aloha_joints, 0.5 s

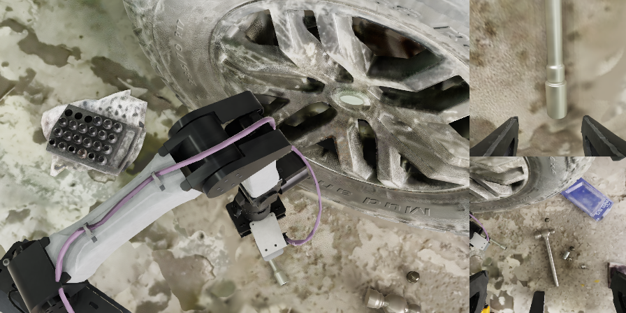R joints -13 75 92 -79 -6 -12, 277 -274 627, 46 1 -89, 1 -100 0, 90. L joints -24 162 77 -4 5 97, 317 72 61, -3 -8 -100, -85 52 -2, 45. Camera 68 -33 1138, 30 19 -93, 54 -84 0
[-0.419, 2.832, 1.343, -0.070, 0.088, 1.700, 0.51, -0.225, 1.312, 1.598, -1.387, -0.112, -0.214, 1.00]

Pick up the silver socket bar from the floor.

[-0.429, 2.990, 1.449, -0.025, 0.084, 1.643, 0.50, -0.225, 1.312, 1.598, -1.387, -0.112, -0.214, 1.00]
